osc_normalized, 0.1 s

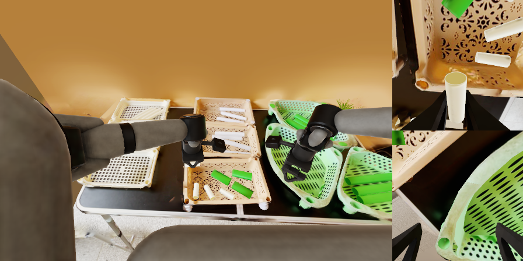R 421 -260 117, -1 0 -100, 83 -56 -1, 79. L 462 72 100, 1 -1 -100, -99 -10 0, 19. Base. Camera 64 60 677, 70 0 -72, 0 -100 0

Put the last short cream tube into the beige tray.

[0.000, -0.013, 0.003, 0.011, -0.003, 0.010, -0.78, 0.006, -0.023, -0.004, 0.003, -0.003, 0.003, 0.72, 0.000, 0.000, -0.003]
